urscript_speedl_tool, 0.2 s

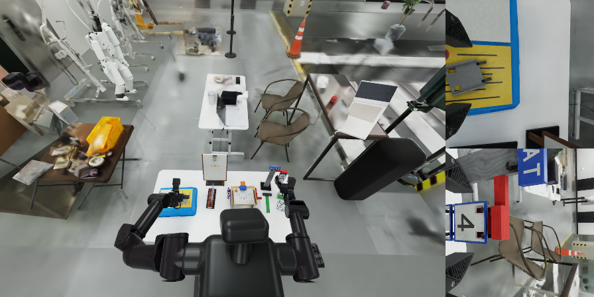R 479 1189 666, 11 40 91, 99 -1 -12, 79. L -285 1265 535, 1 90 44, 100 -1 -1, 77. Camera 1420, 1 79 62, 100 -2 0

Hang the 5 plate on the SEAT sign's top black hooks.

speedl(in_tool([0.000, 0.000, 0.000, 0.00, 0.00, 0.00]), a=5) # right
rq_move(58) # right
speedl(in_tool([0.000, 0.000, 0.000, 0.00, 0.00, 0.00]), a=5) # left
rq_move(62) # left
